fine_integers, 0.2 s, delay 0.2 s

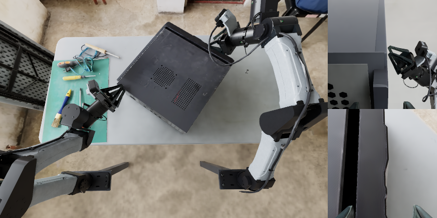R 550 -203 202, 41 57 -71, 80 -59 0, 41. L 363 170 168, 70 -71 -1, 1 0 100, 30. Camera 134 4 711, 26 0 -97, -1 -100 0
55039,-20323,20153,-23449,-11801,-9577,4070,36285,17038,16788,14917,6210,6025,2986

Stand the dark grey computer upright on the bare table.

54560,-20310,18163,-23728,-11962,-8934,4134,36560,16862,16897,14890,6212,6073,2970
